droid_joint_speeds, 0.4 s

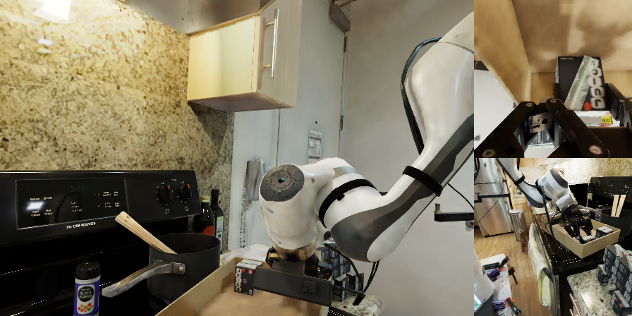R joints 9 1 -7 -137 -58 123 129, 492 -134 53, 6 -71 -70, 100 8 0, 49. Camera 330 532 325, 46 -89 0, -89 -46 5

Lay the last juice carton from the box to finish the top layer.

[0.07, -0.12, 0.01, 0.10, 0.21, -0.10, -0.14, 0.58]
